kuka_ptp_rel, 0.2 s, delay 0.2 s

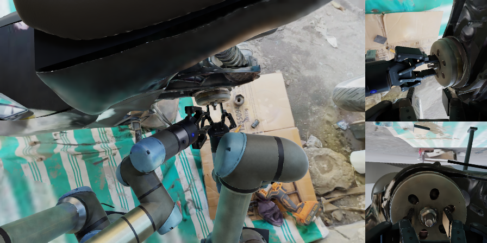R joints 90 -39 136 -282 -76 2, 529 -70 320, 96 25 7, -25 97 0, 47. L joints 40 -101 130 -164 -86 32, 448 -35 427, 50 -49 -71, 86 29 41, 44. Camera 270 24 1219, 20 2 -98, 11 -99 0

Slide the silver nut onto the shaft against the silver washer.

R: PTP_REL {A1 1.48, A2 -0.92, A3 5.83, A4 3.40, A5 -6.89, A6 0.36}
R: GRIP(46.5)
L: GRIP(43.8)
